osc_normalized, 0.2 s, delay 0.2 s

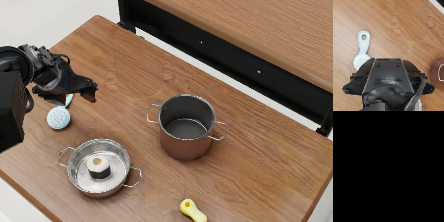R 283 221 82, 44 6 -90, 57 -79 22, 46. Camera 26 -165 610, 49 37 -79, 61 -80 0

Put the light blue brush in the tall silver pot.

[0.048, 0.086, -0.044, -0.024, 0.119, -0.047, -0.76]
